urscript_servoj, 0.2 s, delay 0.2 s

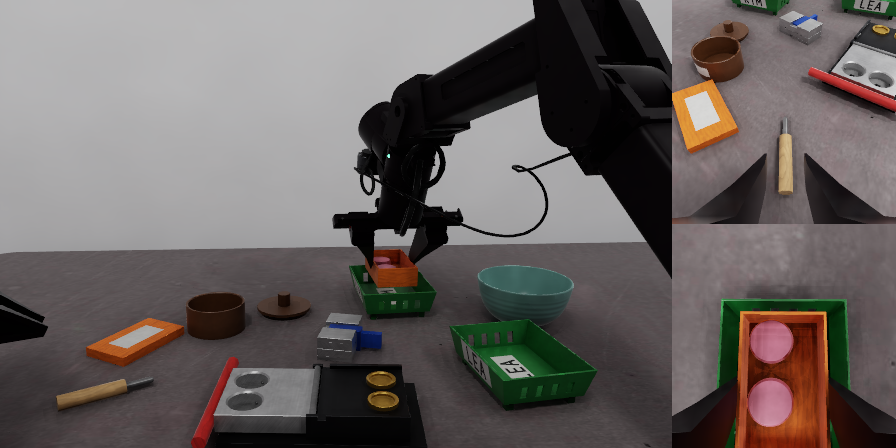R joints 20 136 121 -45 8 15, 553 -127 67, 49 3 -87, 6 -100 -1, 53. L joints 18 85 42 -29 59 71, 297 250 92, 41 -77 -49, -88 -48 0, 24. Camera -224 4 307, 97 -7 -23, -7 -100 0
servoj([0.3505, 2.3822, 2.1086, -0.7804, 0.1407, 0.2577]) # right
rq_move(106) # right
servoj([0.3194, 1.4757, 0.7283, -0.5130, 1.0291, 1.2382]) # left
rq_move(189) # left

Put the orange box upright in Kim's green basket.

servoj([0.3531, 2.3830, 2.0342, -0.6885, 0.1533, 0.2535]) # right
rq_move(139) # right
rq_move(187) # left
